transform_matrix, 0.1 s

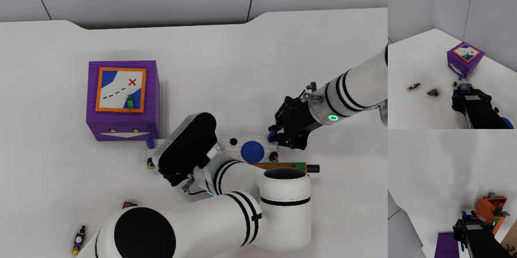R 423 -84 77, 1 42 -91, -100 3 1, 13. L 398 95 68, 41 39 -82, 69 -73 0, 38. Camera 162 78 931, 31 -2 -95, -8 -100 0
right matrix: -0.030 -1.000 0.008 0.423 -0.908 0.031 0.417 -0.084 -0.418 0.005 -0.909 0.077; gripper: 0.013
left matrix: 0.599 0.686 0.413 0.398 0.564 -0.727 0.390 0.095 0.569 -0.001 -0.823 0.068; gripper: 0.038

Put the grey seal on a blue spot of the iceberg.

right matrix: -0.030 -1.000 0.008 0.423 -0.908 0.031 0.418 -0.084 -0.418 0.005 -0.909 0.077; gripper: 0.000
left matrix: 0.598 0.685 0.416 0.397 0.563 -0.728 0.390 0.093 0.570 0.001 -0.822 0.068; gripper: 0.000
